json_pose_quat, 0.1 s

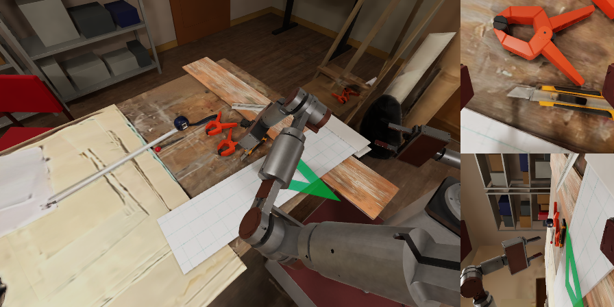R 268 -207 123, 95 32 -1, -1 0 -100, 84. L 601 203 115, 49 6 -87, 30 -95 10, 84. Camera 222 595 725, 46 -39 -79, -64 -76 0
{"right": {"position": [0.268, -0.207, 0.123], "rotation": [0.573, -0.576, 0.414, -0.411], "gripper": 0.084}, "left": {"position": [0.601, 0.203, 0.115], "rotation": [0.010, 0.954, 0.162, 0.254], "gripper": 0.084}}

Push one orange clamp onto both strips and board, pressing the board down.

{"left": {"position": [0.623, 0.247, 0.096], "rotation": [-0.020, 0.941, 0.106, 0.321]}}
